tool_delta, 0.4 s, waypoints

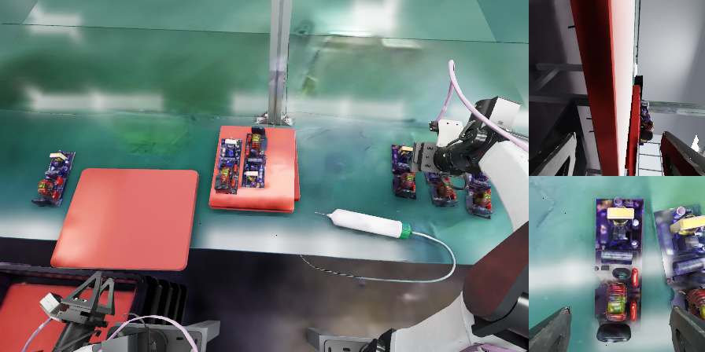R 398 582 320, 7 91 41, 99 0 -16, 64. L -377 671 53, 18 14 97, 2 -99 14, 56. Camera 696, 0 90 44, 100 0 0

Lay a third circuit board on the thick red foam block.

R460502559499499502501 L500500500500500500499
